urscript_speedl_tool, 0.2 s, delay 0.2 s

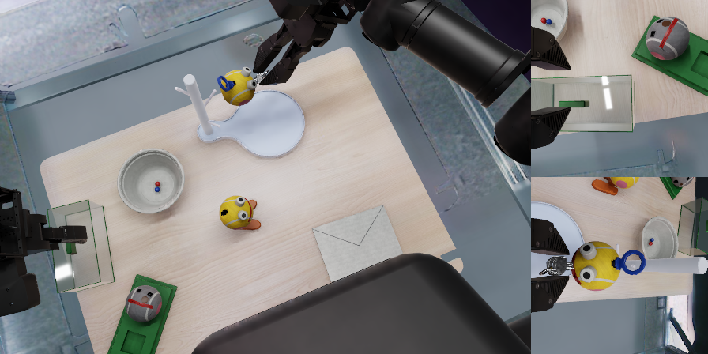R -2 737 405, -54 80 -26, -44 0 90, 26. L -372 758 74, 4 100 8, -97 6 -22, 45. Camera 904, 0 97 25, 100 0 0

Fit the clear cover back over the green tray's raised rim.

speedl(in_tool([0.000, 0.000, 0.000, 0.00, 0.00, 0.00]), a=5) # right
rq_move(255) # right
speedl(in_tool([-0.004, 0.029, 0.004, -0.08, 0.08, -0.04]), a=5) # left
rq_move(148) # left
